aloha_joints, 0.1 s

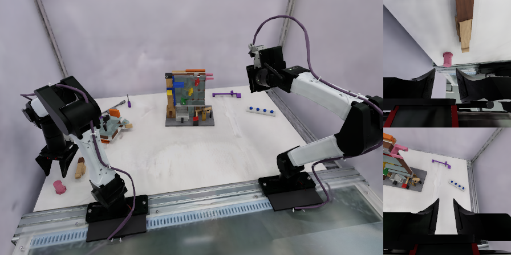R joints 19 55 54 -25 22 -2, 311 -265 262, 90 -8 -42, 1 -98 20, 36. L joints 42 94 63 -60 -9 57, 150 518 75, -13 10 -99, -26 -96 -6, 56. Camera -472 137 727, 76 -14 -63, -17 -98 0
[0.740, 1.648, 1.094, -1.046, -0.153, 1.002, 0.62, 0.340, 0.965, 0.941, -0.441, 0.380, -0.038, 0.40]

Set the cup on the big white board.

[0.751, 1.684, 1.092, -1.089, -0.201, 1.038, 0.63, 0.216, 0.904, 0.941, -0.496, 0.178, -0.014, 0.41]
